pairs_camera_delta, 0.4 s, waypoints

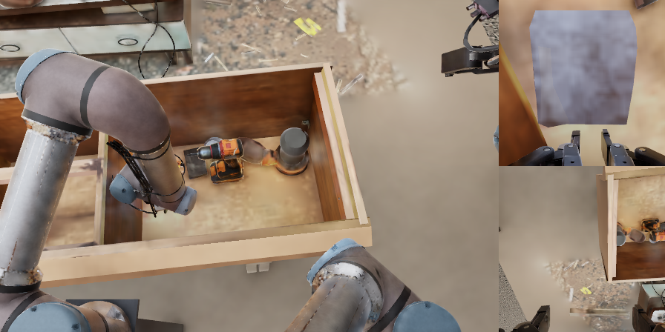R 342 -149 584, 2 -11 99, -100 2 3, 88. L -295 143 1305, -5 66 75, 98 17 -8, 26. Camera 1312, -2 -40 -92

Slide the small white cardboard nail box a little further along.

L: position x=+6 y=-16 z=+16 rotation rx=+0.6 ry=-0.6 rz=-1.3 grip=+1
